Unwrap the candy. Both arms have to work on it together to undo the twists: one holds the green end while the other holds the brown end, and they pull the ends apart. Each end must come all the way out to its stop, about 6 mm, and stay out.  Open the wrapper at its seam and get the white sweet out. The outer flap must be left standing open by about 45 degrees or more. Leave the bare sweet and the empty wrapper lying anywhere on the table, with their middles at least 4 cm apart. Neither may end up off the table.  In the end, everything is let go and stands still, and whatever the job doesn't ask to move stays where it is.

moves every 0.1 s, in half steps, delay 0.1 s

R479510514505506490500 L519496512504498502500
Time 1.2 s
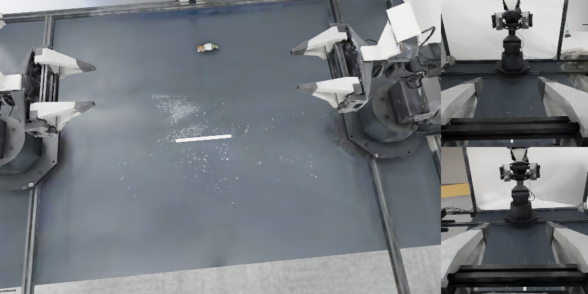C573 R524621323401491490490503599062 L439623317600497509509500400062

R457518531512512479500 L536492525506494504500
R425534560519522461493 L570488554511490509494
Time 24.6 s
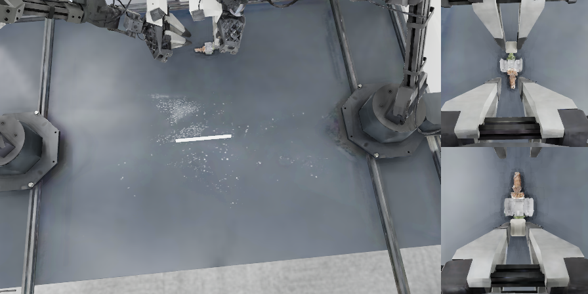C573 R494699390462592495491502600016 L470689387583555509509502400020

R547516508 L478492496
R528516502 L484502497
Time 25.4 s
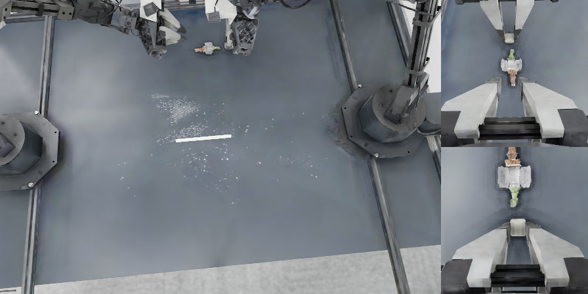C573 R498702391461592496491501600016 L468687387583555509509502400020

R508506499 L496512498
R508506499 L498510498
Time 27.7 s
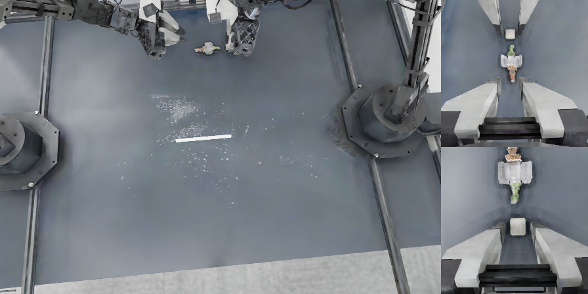C573 R499703390462592495492502600029 L467689387582556509510501400020

hold
R500490500
R500480500
R502460500
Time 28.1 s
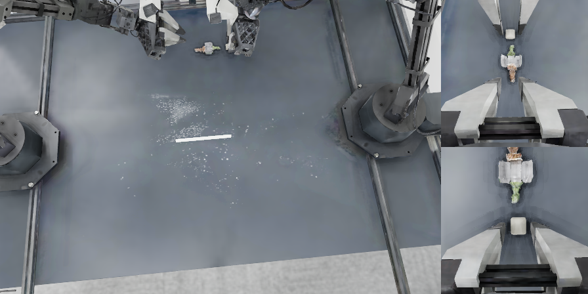C573 R500703390463593494491503600029 L467689387582556509510501400020

R502440504
R501428506
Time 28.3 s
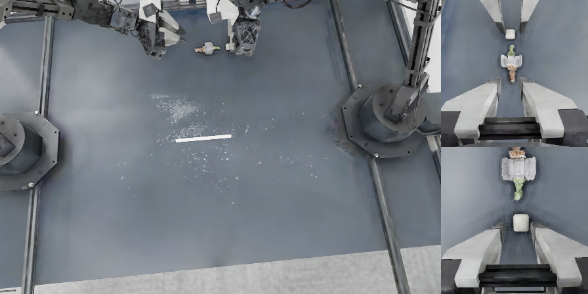C573 R500700389463593494491503600029 L467689387582556509510501400020

R503428508
R501440510506500504500
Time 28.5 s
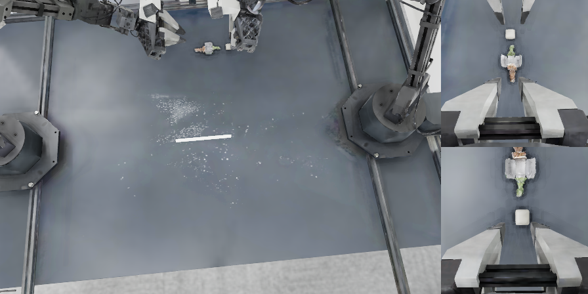C573 R501695389463593494491503600029 L467689387582556509510501400020

R497452510506500504500
R493466507
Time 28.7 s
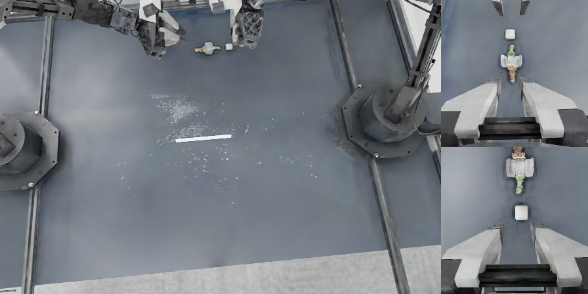C573 R502692390463593494491503600029 L467689387582556509510501400020

R493476507
R491478507
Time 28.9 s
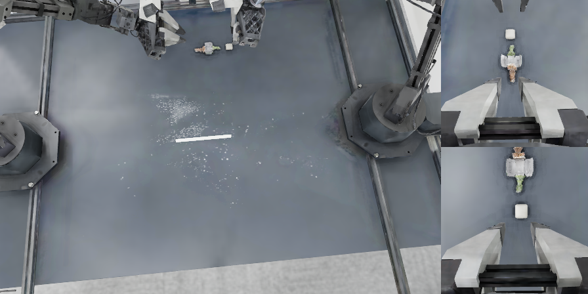C573 R502692390464593494491503600029 L467689387582556509510501400020

R493478507
R491480507
R491480507
